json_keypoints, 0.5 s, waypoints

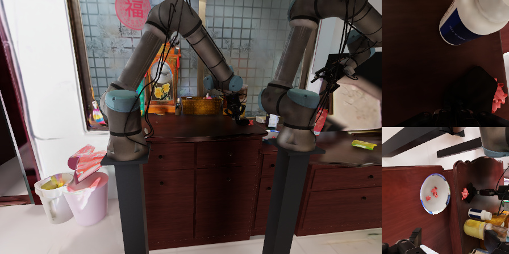R 322 -667 324, 15 73 -67, 15 65 74, 88. L 369 -228 132, -5 -27 -96, -17 -94 28, 9. Camera -715 199 445, 95 -13 -30, -13 -99 1
{"right": {"points": [304.1, -753.8, 404.4, 314.5, -701.9, 284.0, 330.2, -631.4, 363.8]}, "left": {"points": [375.0, -194.6, 246.9, 366.3, -241.4, 135.8, 371.2, -213.8, 127.6]}}

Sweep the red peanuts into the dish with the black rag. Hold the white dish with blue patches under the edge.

{"left": {"points": [351.3, -228.8, 246.3, 347.7, -273.7, 134.7, 349.3, -254.5, 128.7]}}
